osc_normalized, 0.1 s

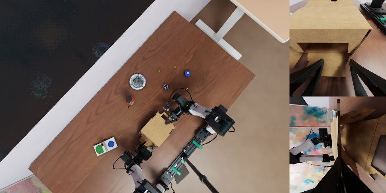R 250 -91 94, 10 95 -28, -2 -28 -96, 3. L 235 109 35, 0 -85 -53, -100 0 0, 60. Camera 358 -5 1345, 10 -9 -99, -75 -66 -1

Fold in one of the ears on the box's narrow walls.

[0.000, 0.000, 0.000, 0.000, 0.000, 0.000, 1.00, 0.011, -0.023, 0.000, -0.002, -0.007, -0.007, -0.26]
